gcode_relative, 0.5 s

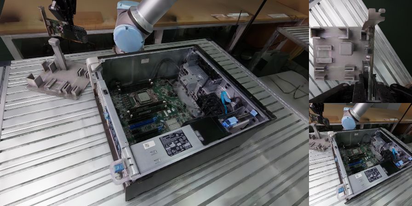R 43 -258 193, 1 1 -100, -83 56 0, 15. Camera 718 -260 499, -55 37 -75, 42 90 14

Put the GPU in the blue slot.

G91 G1 X108.4 Y44.8 Z55.4 A1.1 B0.2 C9.5 S0.1
